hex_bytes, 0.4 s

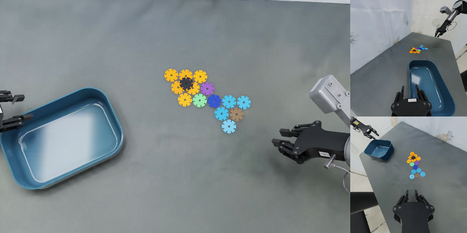R 224 730 157, -58 76 28, 65 23 73, 21. L -296 757 223, 73 61 31, 44 -7 -90, 40. Camera 848, 2 96 26, 100 -2 0

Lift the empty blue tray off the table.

800800800800800800B8674C7FC88E7D47F78016EF
